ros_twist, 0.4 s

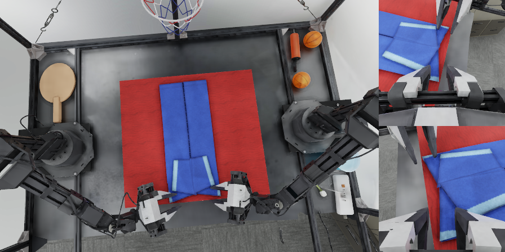R -206 -60 130, 11 77 -63, 98 -20 -8, 31. L -215 61 132, 14 -79 -60, -97 -23 8, 31. Camera -127 9 938, 18 -2 -98, -9 -100 0

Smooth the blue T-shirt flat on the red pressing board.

right_twist: {linear: {x: -0.001, y: 0.000, z: 0.000}, angular: {x: 0.00, y: 0.00, z: 0.00}}
right_gripper: {position: 0.032}
left_twist: {linear: {x: -0.001, y: 0.003, z: -0.002}, angular: {x: 0.00, y: 0.00, z: 0.00}}
left_gripper: {position: 0.032}
